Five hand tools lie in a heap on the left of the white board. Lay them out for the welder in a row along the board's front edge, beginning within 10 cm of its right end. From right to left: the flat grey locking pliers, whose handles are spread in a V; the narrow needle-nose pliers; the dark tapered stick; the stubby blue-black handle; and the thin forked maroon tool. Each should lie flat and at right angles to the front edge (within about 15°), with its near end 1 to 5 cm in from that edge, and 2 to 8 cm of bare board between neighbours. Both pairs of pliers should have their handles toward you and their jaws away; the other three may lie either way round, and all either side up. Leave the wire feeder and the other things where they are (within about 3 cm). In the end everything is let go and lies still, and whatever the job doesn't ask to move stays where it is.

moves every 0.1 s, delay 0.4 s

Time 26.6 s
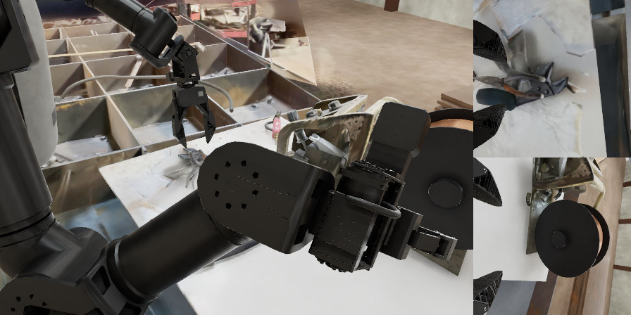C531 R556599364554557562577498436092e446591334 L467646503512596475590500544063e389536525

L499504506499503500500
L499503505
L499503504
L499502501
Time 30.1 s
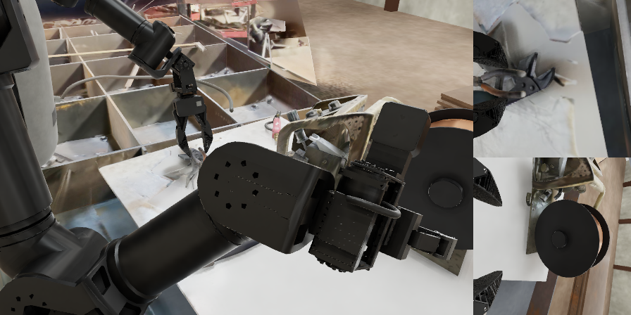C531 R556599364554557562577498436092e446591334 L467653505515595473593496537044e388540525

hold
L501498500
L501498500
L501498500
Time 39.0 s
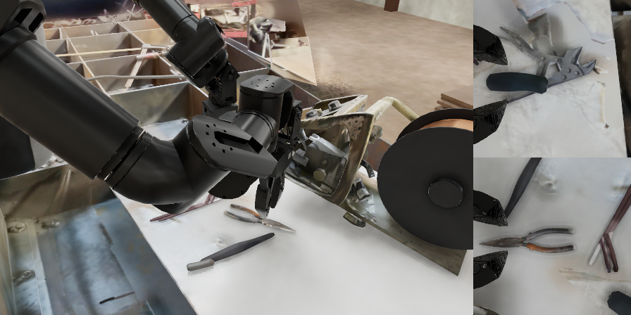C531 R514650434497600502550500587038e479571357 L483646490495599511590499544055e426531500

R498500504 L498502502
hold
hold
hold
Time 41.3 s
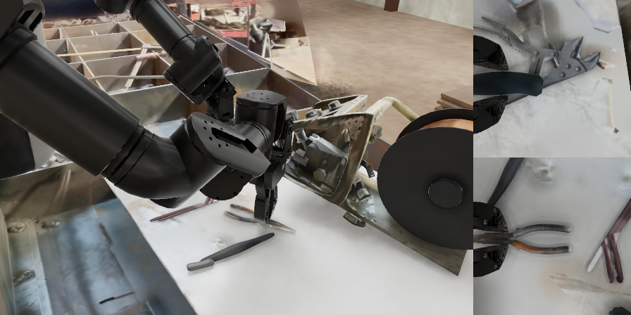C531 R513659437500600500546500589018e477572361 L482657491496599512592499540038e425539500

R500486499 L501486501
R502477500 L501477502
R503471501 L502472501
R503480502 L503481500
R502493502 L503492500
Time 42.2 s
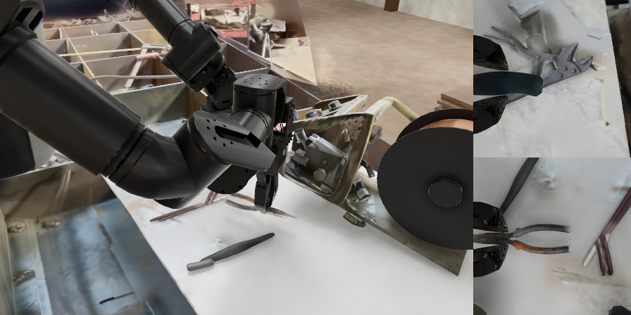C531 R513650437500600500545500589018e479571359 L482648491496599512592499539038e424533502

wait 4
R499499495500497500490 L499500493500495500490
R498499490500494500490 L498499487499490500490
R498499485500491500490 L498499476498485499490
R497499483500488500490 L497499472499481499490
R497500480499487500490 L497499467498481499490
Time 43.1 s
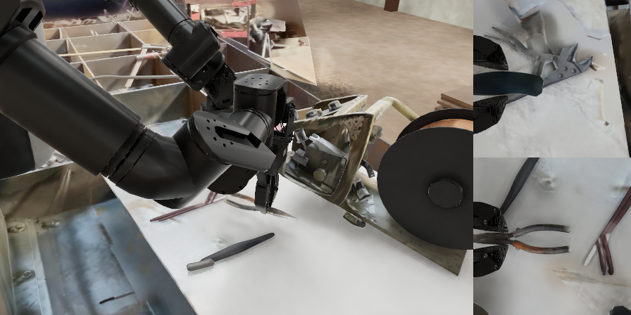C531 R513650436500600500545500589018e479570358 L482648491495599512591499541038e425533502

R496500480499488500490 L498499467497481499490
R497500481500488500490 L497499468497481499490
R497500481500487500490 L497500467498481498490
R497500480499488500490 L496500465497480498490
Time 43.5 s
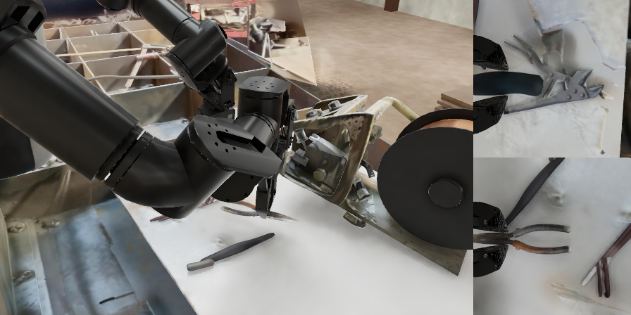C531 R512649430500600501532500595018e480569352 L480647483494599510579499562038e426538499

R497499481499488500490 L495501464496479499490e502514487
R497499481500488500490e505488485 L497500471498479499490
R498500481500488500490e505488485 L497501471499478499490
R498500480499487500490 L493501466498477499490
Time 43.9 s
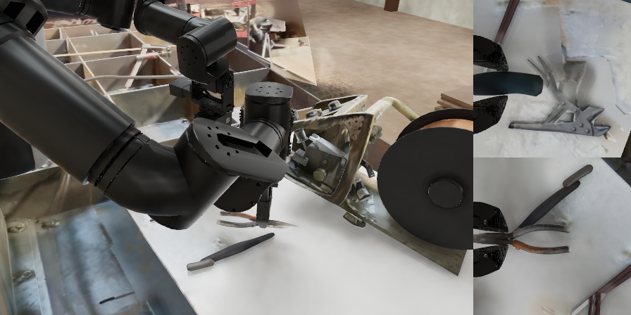C531 R510649422499600500514500599018e481566344 L478646472494600508559497581038e426548493

R497500481499487500490 L493502466498476499490
R498500481500488500490 L491503470499476500490e487511511
R498500481500488500490 L490505473500480500490e487509510
R499501480499488500490 L491504477501482499490
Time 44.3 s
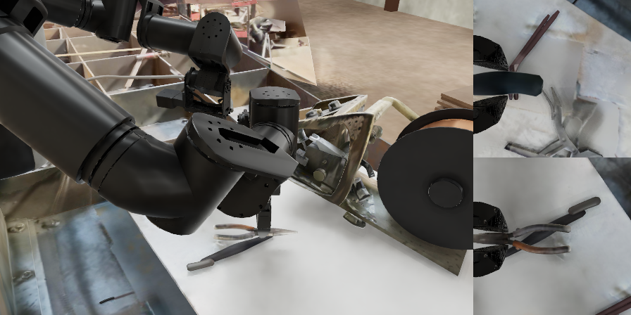C531 R509649415499600500496500600018e483563338 L477645460495600504536498593038e425555490

R498501480499487500490 L491504472499481499490
R499502480499488499490 L492503470499481499490
R499502480499488499490 L492502469499481499490
R497502481500487500490 L492503469499481499490
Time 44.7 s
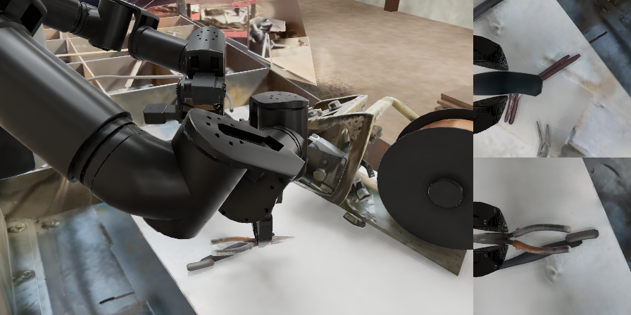C531 R507649407498600500478500597018e483560333 L476646448497600501503499600038e420561492

R498503480500488500490 L492504469500481499490e492513492
R499507480499489500490 L492507469500482499490e496511490
R498509483499490500490 L492509473500486499490
R499507487499493500490 L492508479500490500490
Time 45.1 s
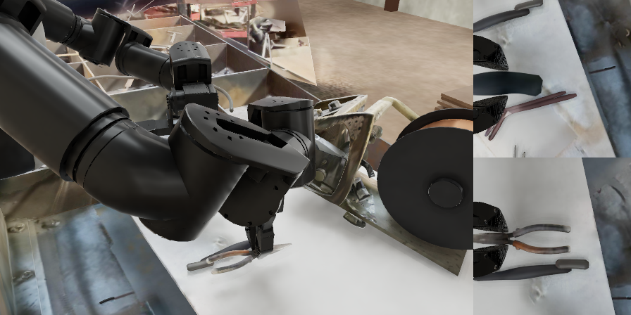C531 R506650399499600499460500592018e483557330 L473647437498600501474499596038e414569491

R500508493499497500490 L495510487500495501490
R501509497 L497513493e503498498
R499509499 L498514498500498500490e504496501
R498508499 L498511500
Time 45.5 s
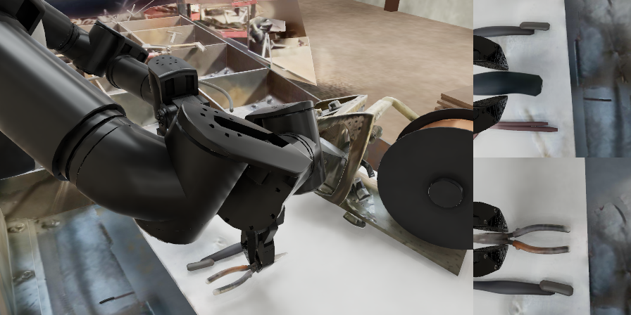C531 R505652393498600499446500584018e483555327 L472649427500600501451499587038e412574487

R498507499 L498509500
R499506499 L499508500
R499505500 L498507498
R499504500 L498506498
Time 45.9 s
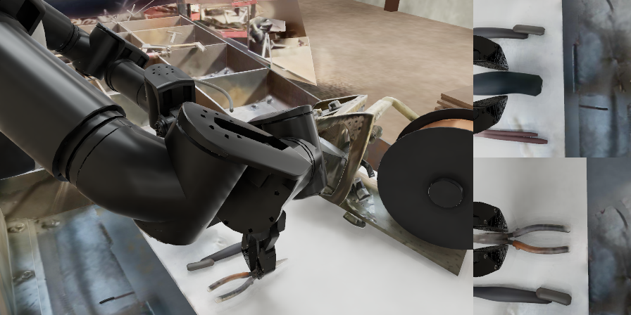C531 R506655392499600499445500584018e483556327 L471653424500600500448500585038e412575486

R499505500 L498506498
R499507500 L499507499e504496501
R499505500 L498505498e504495501
R499503499500499500518 L499502500501499500518
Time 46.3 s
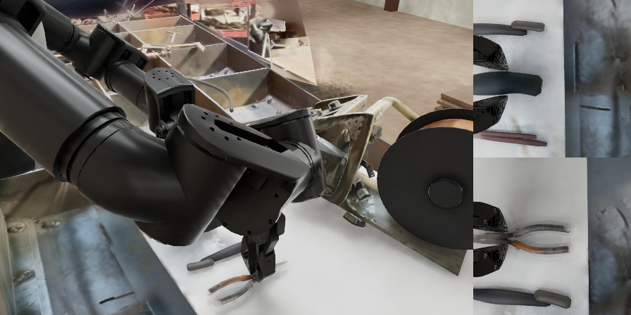C531 R505657391499600499445500584018e483557328 L471655425500600501447500585038e412575485

R499501500500499500518 L499501499500499500518
R499501499499499500515 L499500499500500500516
R499501499499500500506 L499501499500500500508
hold
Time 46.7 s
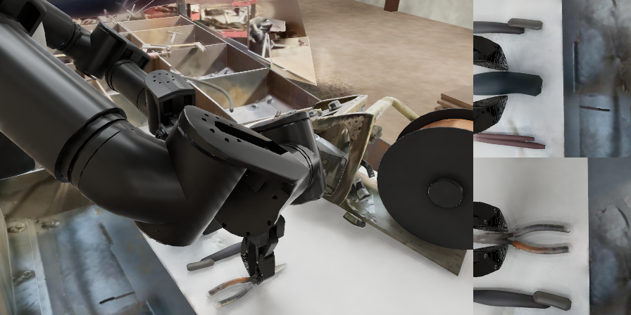C531 R505658392499600499445500584018e483557328 L471657425500600501447499585038e413574486

hold
hold
hold
hold
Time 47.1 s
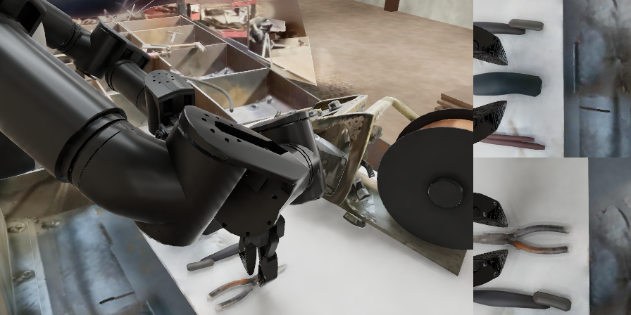C531 R505658391499600498445501584034e483557329 L471657425500600501446500584054e413574486

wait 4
R500497500 L500486502
R500495500 L500473504500498501500
R501492500 L503474518500490500532
R502489499 L503482530500483499532
R502491500 L500492524500488500524
R502491500 L500496523499488500510e492494517
R502490499 L500497531499483500500e489493520
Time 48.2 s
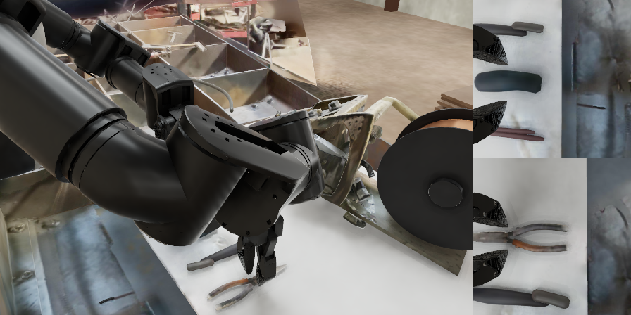C531 R505658392498600498445501583034e483557329 L470651426499600501444499583058e412573488

R503488500 L500498540501481500500
R502487500 L500498537501480500500
R502487500 L499498537500480500500
R502488500 L499498537500480500500
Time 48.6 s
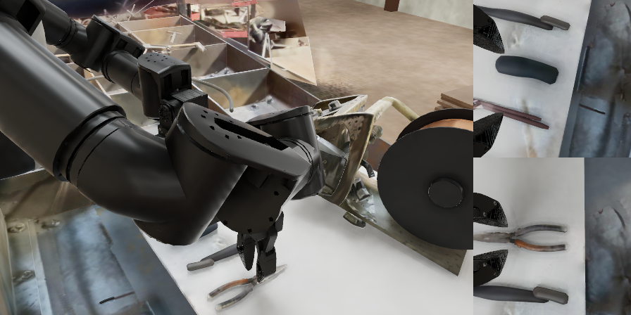C531 R505654391498600498445501584034e483556327 L470648436499600500427500569086e408573494

R502492500 L500499523500488500500
R502492500 L500499522500489500500e494493511
R502489499 L500498530500484500500e492492513
R502487500 L500497540501480500500
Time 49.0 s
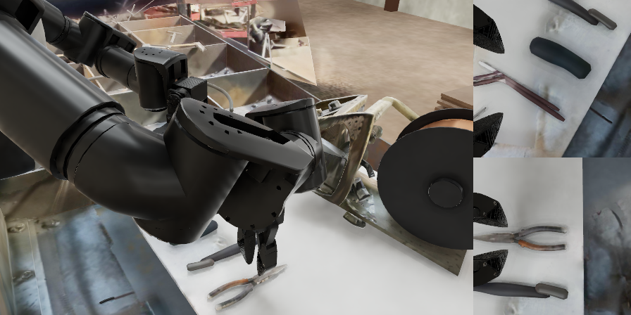C531 R505650391498600498445501584034e483554326 L470648452499600500411499545086e401572501

R502487500 L500497537500480499500
R502488500 L500499536500480499500
R502488500 L500499536499480500500
R502488500 L500499537499480500500
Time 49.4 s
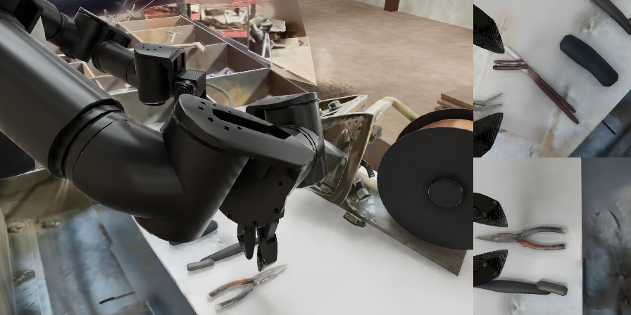C531 R505647391498600498445501584034e484553325 L470647463499600501403499525086e398570504

R502487500 L500499540500480500500e494493508
R502487500 L500501538500480500500e496494507
R502488500 L501500537501481500500
R502492500 L501500523500488500500
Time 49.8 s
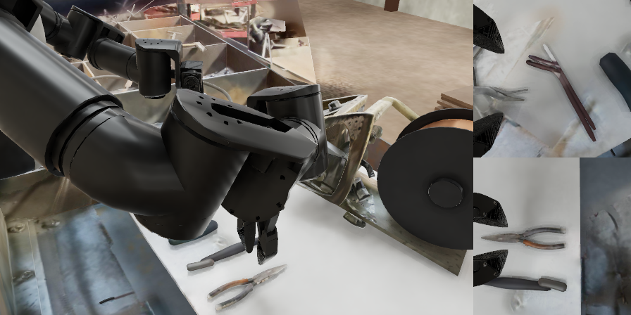C531 R505642391498600498445501584034e484551324 L470647477500600500400500496086e393570507

R503497500 L500503519500491500500
R502500500 L499506519500490500500
L499506519500490500500
L500505515500492500500
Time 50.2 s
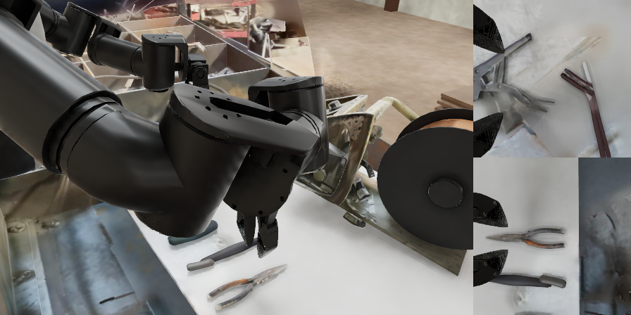C531 R504638391498600498445501583034e484550323 L470647491500600500405500470086e391569509

R501500500 L500503511500494500500
R501501500 L500503508500495500500
R501502500 L501503506500496500500
L501503505499497500500
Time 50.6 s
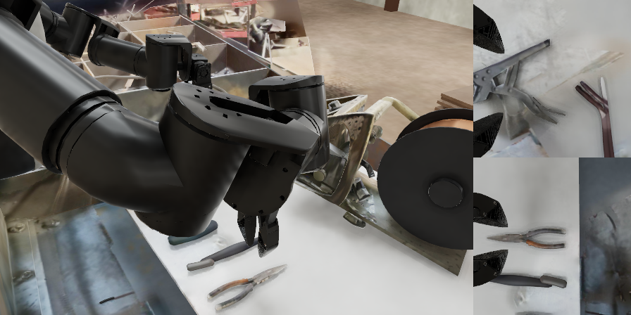C531 R505638391498600498445501583034e484550323 L470649498500600500409500458086e391569509

R500501501 L500503505499497500500
R500501500 L500503506500497500500
R500501500 L500503505500497500500
L501501503
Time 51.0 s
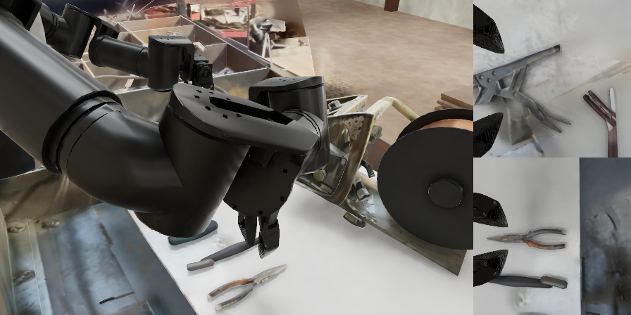C531 R505639391499600498445501584034e484550323 L470651501500600500412500452086e391570509

hold
hold
hold
hold
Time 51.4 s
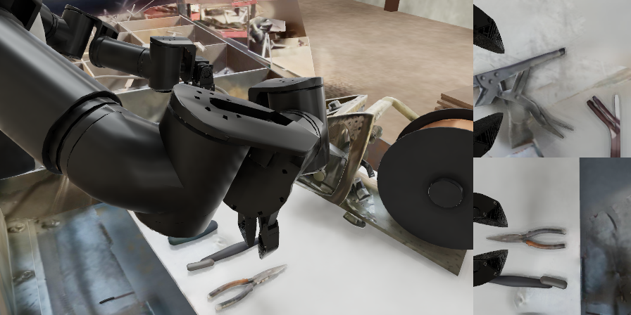C531 R505639391499600498445501584034e484550324 L470652503500600500414500449086e391570508

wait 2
L500503501
L499507501
L498511501
L498514500
L498514500
L498514499
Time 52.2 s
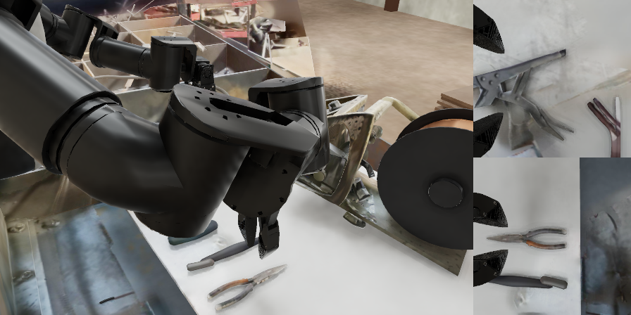C531 R505639391499600498445501583034e484550323 L470653504500600500414500449086e391570508

L499512499
L499509499
L499505499
L499503499
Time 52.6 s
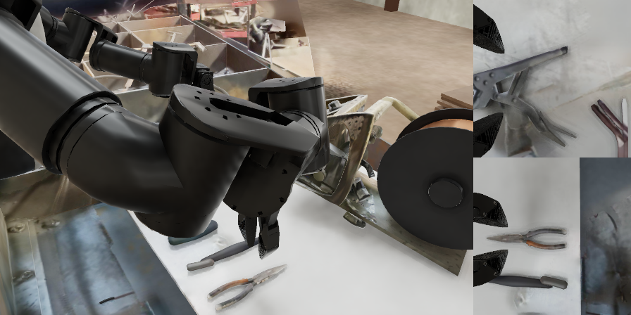C531 R505639391499600498445501583034e484550323 L470658504500600500414500449086e391572507

L499502500500500500460
L499501500500500500460
L499501500500500500460
L499500500500500500460
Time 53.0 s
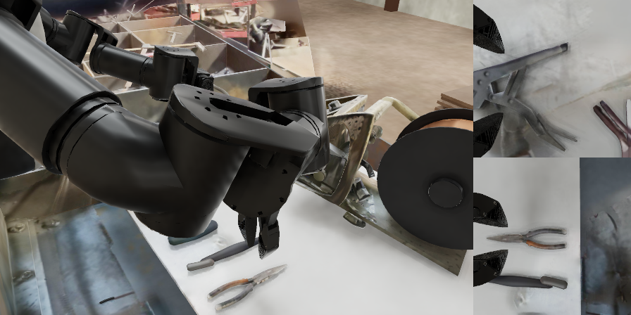C531 R505639391499600498445501583034e484550323 L470660504500600500414500449086e391573506

L499500500500500500460
L499500500500500500460
L499493500
L499487500
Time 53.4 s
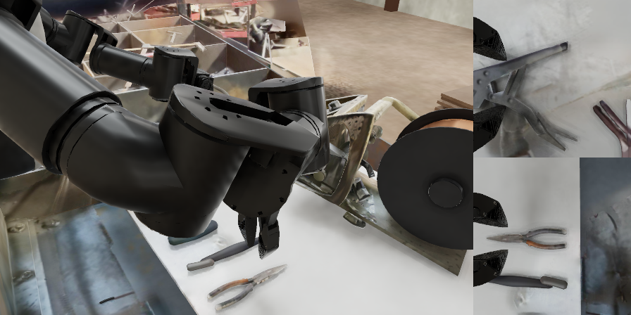C531 R505639391499600498445501583034e484550323 L470661504500600500414500449067e391573506

L501479501
L502473502
L503482502
L503493502
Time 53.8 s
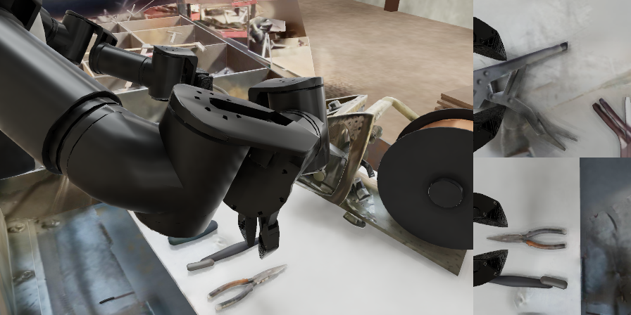C531 R505639391499600498445501583034e484550323 L469659503500600499414499449067e390572506

hold
hold
L505498493500504500490
L510497485500509500490
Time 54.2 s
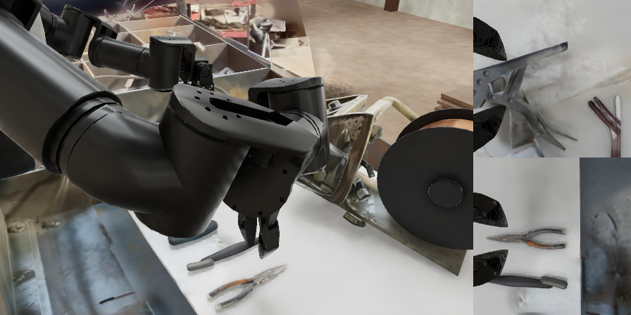C531 R505639391499600498445501583034e484550323 L469652503500600499414500449067e390570509

L517496475500514500490
L520496471500517499490
L514497481500511499490
L513498482500510500490
L517497476500515500490
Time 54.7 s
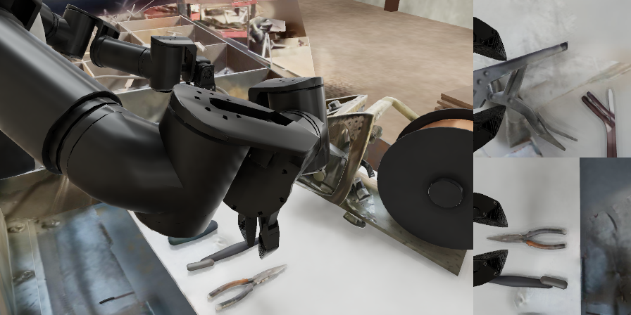C531 R505639391499600498445501583034e484550323 L472651500500600500410499456067e392570508

L514497479500511499490
L513498481500511500490
L517499475500515500490
L514498479500511499490
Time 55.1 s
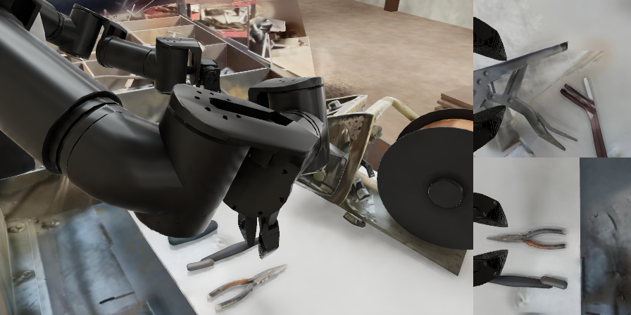C531 R505639391499600498445501583034e484550323 L478650490500600499403500474067e397569506

L513499480500511499490
L517500476500515500490
L514499480500510500490
L514499481500510499490
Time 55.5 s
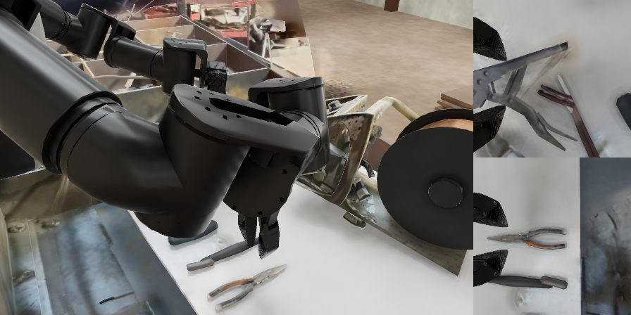C531 R505639391499600498445501583034e484550323 L484650481500600499400500492067e403568503

L517501475500515500490
L514500479500511500490
L514500480500511499490
L517502476500515500490
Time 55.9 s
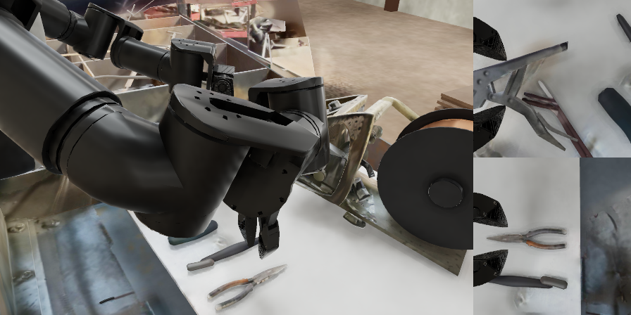C531 R505639391499600498445501583034e484550323 L489650473501600499400501508067e409567499

L513501480499510500490
L513503483500509499490
L512507483500511500490
L513506479500511500490
